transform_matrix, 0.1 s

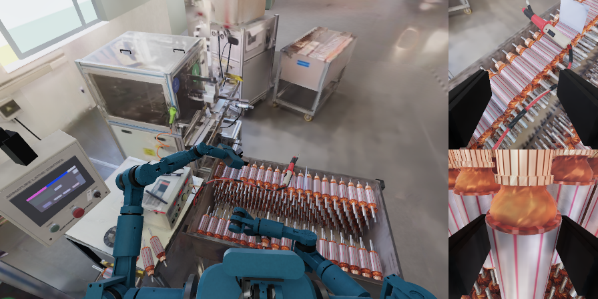R 419 -109 -1, 1 -47 -88, 19 87 -47, 47. L 711 13 282, 39 -63 -67, -85 -53 1, 54. Camera -116 59 1202, 70 5 -71, 5 -100 -2
right matrix: -0.983 0.185 0.006 0.419 0.160 0.866 -0.474 -0.109 -0.093 -0.465 -0.880 -0.001; gripper: 0.047
left matrix: 0.363 -0.847 0.387 0.711 -0.561 -0.531 -0.635 0.013 0.743 0.013 -0.669 0.282; gripper: 0.054

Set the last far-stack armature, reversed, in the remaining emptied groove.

right matrix: -0.982 0.189 0.004 0.418 0.164 0.865 -0.475 -0.110 -0.094 -0.466 -0.880 -0.004; gripper: 0.003
left matrix: 0.364 -0.847 0.388 0.711 -0.561 -0.531 -0.635 0.013 0.743 0.013 -0.669 0.282; gripper: 0.053
